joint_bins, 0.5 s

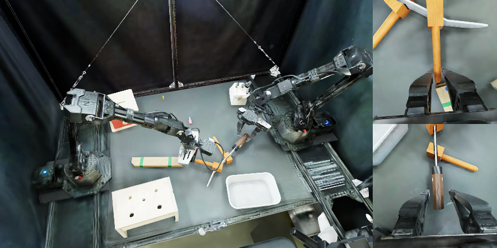R joints -23 -23 64 48 37 -92, -1 -219 63, -29 47 -83, 84 55 2, 40. L joints -4 17 14 -7 42 31, -48 22 38, -11 -25 -96, -86 51 -3, 14. Camera -510 150 905, 60 -13 -79, -22 -97 -1

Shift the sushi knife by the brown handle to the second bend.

129 128 128 128 128 129 172 128 128 128 128 128 128 0
